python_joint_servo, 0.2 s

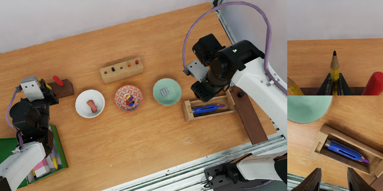R joints 10 95 84 -80 0 -11, 286 -256 154, -1 0 -100, 35 -94 0, 34. L joints -3 107 46 47 0 0, 505 280 129, 97 -4 -24, -5 -100 0, 7. Camera 153 -3 759, 29 -9 -95, -29 -96 0
right.servo_j([0.179, 1.652, 1.472, -1.402, 0.006, -0.183])
right.gripper.move(0.034)
left.servo_j([-0.046, 1.866, 0.807, 0.816, -0.005, -0.003])
left.gripper.move(0.007)

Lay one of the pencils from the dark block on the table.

left.servo_j([-0.044, 1.719, 0.840, 0.645, 0.006, -0.008])
left.gripper.move(0.001)
